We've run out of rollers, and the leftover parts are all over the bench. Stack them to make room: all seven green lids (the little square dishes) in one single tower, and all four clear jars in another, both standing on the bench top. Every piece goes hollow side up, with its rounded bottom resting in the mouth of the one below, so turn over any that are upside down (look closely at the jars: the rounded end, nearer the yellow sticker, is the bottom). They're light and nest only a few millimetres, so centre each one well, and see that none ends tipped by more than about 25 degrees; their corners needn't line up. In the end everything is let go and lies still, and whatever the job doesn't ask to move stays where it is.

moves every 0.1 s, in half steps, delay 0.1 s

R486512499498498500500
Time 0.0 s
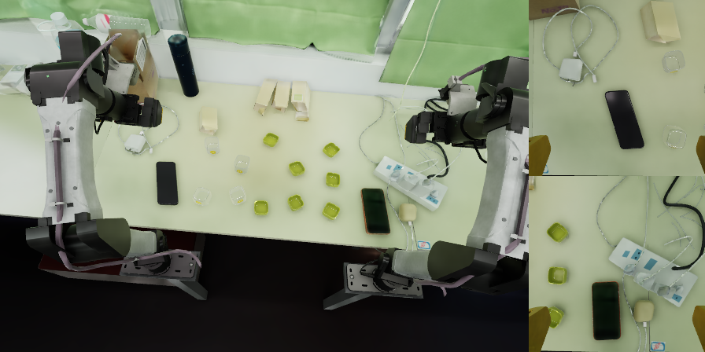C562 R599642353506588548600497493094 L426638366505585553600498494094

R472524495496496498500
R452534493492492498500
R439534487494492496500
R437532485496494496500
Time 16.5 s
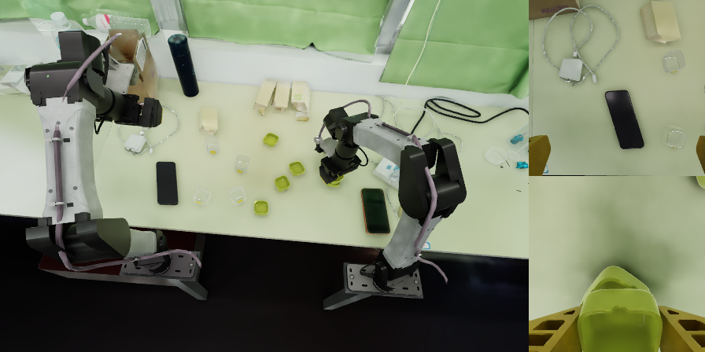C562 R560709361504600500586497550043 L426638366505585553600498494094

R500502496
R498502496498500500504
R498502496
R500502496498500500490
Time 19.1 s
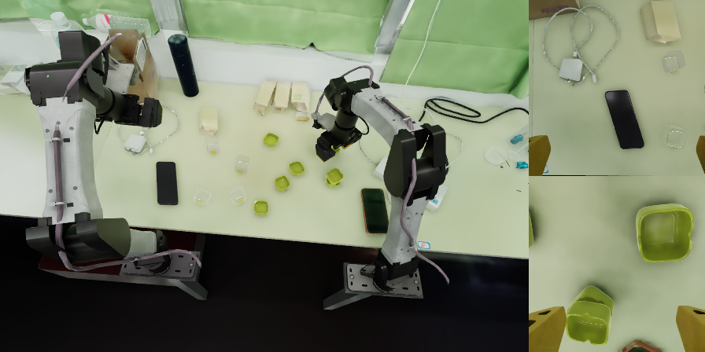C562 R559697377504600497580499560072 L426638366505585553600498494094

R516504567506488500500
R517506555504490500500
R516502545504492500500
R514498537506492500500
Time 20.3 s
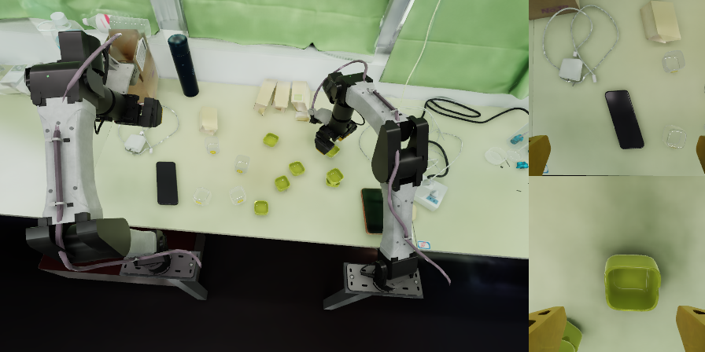C562 R560703387503600496573500568072 L426638366505585553600498494094

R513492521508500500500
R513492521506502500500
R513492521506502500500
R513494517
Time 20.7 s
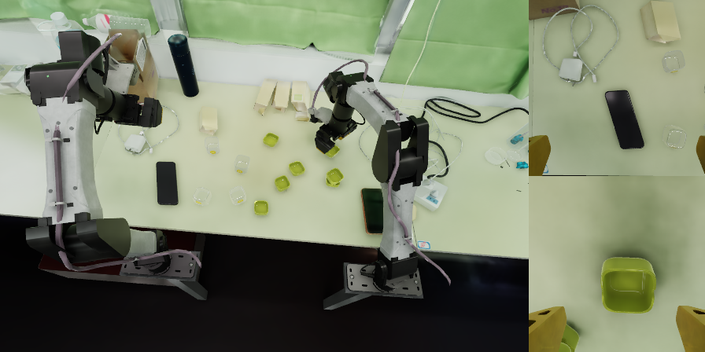C562 R560703389503600498573499568072 L426638366505585553600498494094

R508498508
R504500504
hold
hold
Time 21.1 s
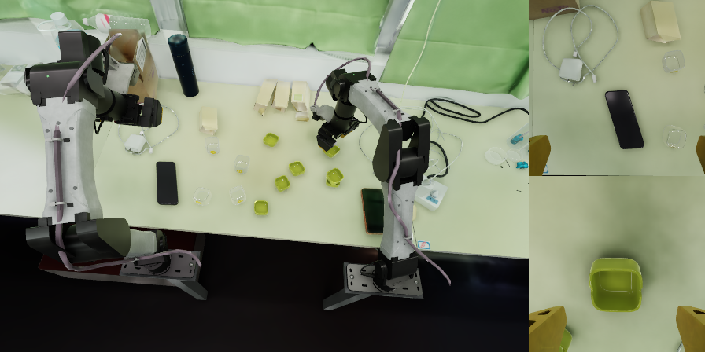C562 R561703390503600499574498568072 L426638366505585553600498494094

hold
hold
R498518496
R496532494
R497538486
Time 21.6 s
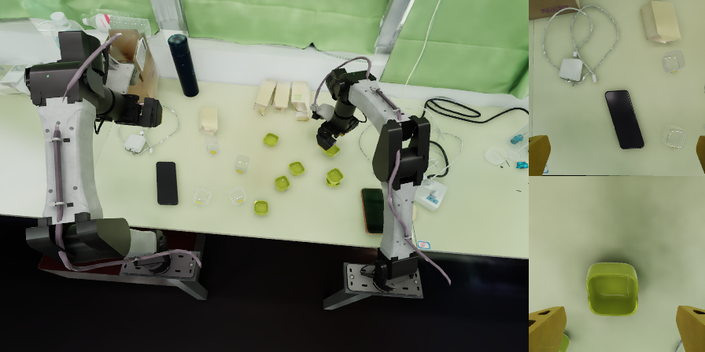C562 R561703392503600502574497568072 L426638366505585553600498494094

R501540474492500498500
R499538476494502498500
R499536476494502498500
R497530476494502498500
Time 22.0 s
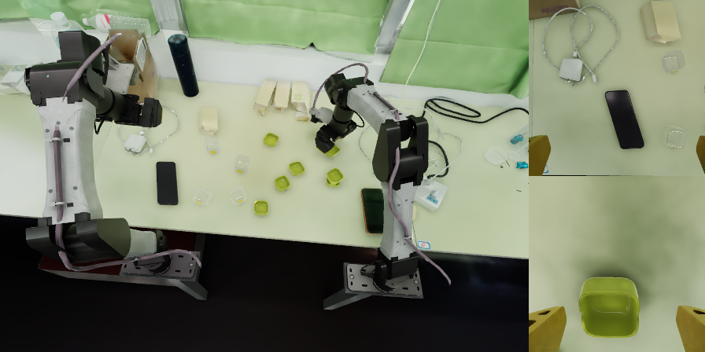C562 R561708392503600502574496568072 L426638366505585553600498494094

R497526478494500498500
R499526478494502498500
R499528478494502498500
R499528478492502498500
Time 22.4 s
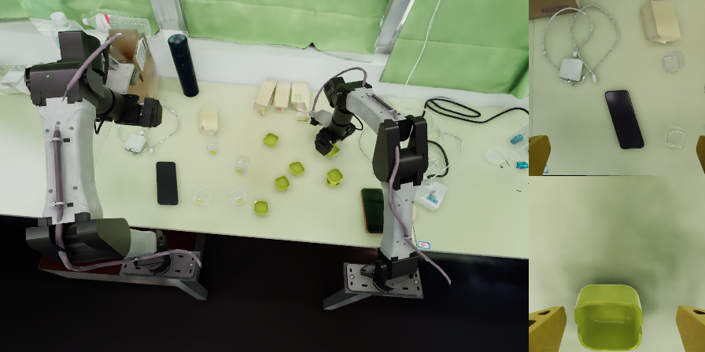C562 R561711392503600503574496568072 L426638366505585553600498494094

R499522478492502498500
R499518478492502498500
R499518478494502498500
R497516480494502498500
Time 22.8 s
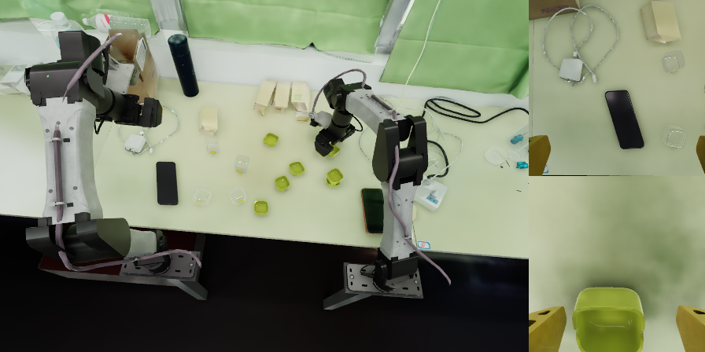C562 R561712392503600503574496568072 L426638366505585553600498494094

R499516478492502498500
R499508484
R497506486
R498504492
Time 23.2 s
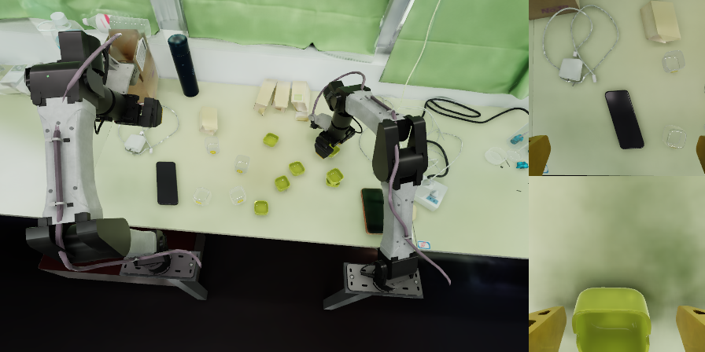C562 R562713390503600501574497567072 L426638366505585553600498494094

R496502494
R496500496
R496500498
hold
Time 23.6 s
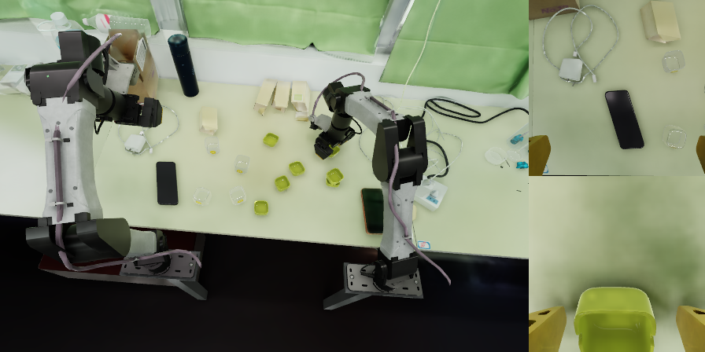C562 R561714390504600500575497567072 L426638366505585553600498494094

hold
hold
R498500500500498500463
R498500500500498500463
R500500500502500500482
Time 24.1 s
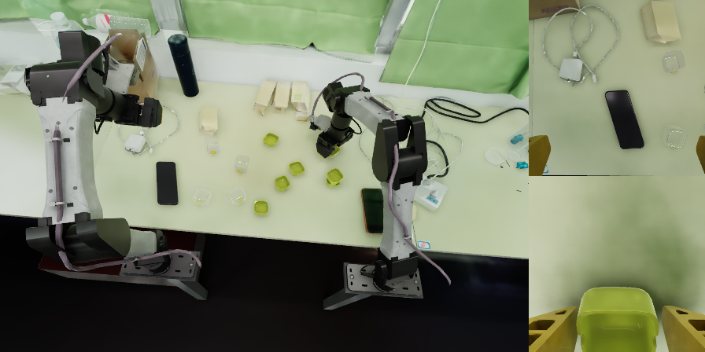C562 R561714389504600500574497567048 L426638366505585553600498494094

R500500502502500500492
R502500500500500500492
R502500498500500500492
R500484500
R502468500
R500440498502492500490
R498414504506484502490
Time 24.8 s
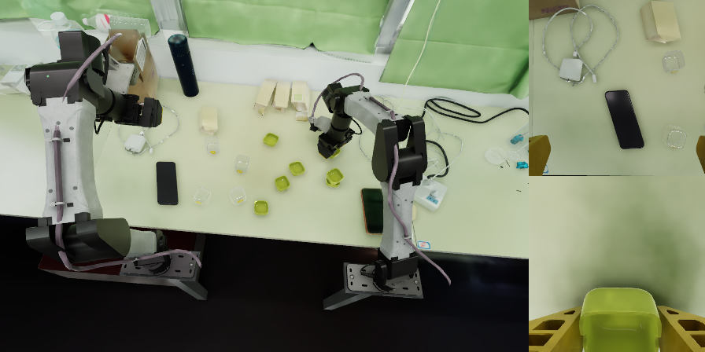C562 R562713387505600496574499567043 L426638366505585553600498494094

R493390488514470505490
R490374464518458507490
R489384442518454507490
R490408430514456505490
